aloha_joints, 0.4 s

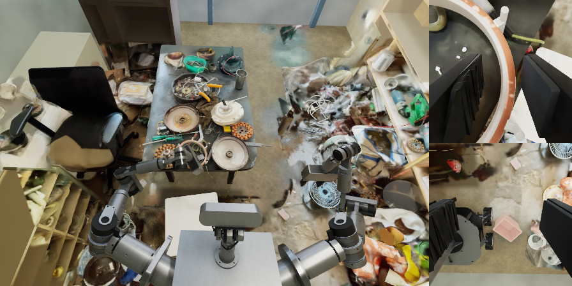R joints 152 -46 -70 -101 52 147 26, 345 -441 108, -1 2 -100, 0 -100 -2, 72. L joints 4 68 -35 -93 -52 90 -19, 458 127 51, 25 -23 -94, -86 -49 -11, 32. Camera -98 46 1202, 52 0 -86, 3 -100 2
[0.069, 1.186, -0.617, -1.618, -0.899, 1.565, -0.332, 0.44, 2.654, -0.811, -1.226, -1.764, 0.906, 2.561, 0.448, 1.00]

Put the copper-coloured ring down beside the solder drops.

[0.047, 1.181, -0.633, -1.643, -0.919, 1.601, -0.342, 0.44, 2.654, -0.811, -1.226, -1.764, 0.906, 2.561, 0.448, 1.00]
